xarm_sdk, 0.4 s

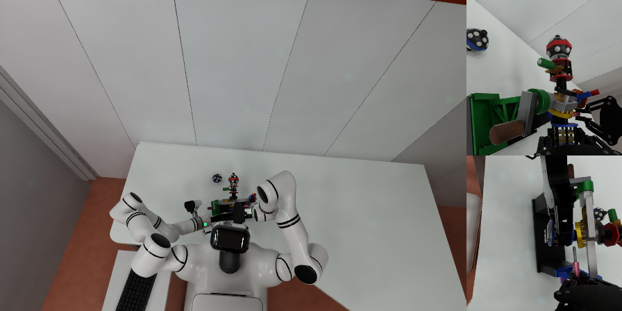R 316 -70 154, 41 12 -90, 90 12 42, 9. L 280 10 141, 46 -77 -43, -18 -56 81, 41. Camera -161 6 1423, 51 2 -86, 8 -100 3
right.set_servo_cartesian([316.2, -70.0, 154.0, 155.0, -3.3, 99.2])
right.set_gripper_position(127)
left.set_servo_cartesian([279.5, 9.9, 140.8, 118.0, -23.5, 19.0])
left.set_gripper_position(565)

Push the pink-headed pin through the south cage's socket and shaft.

right.set_servo_cartesian([311.5, -60.9, 154.4, 155.2, -1.2, 98.2])
right.set_gripper_position(0)
left.set_servo_cartesian([279.6, 10.1, 140.9, 118.0, -23.5, 19.0])
left.set_gripper_position(0)
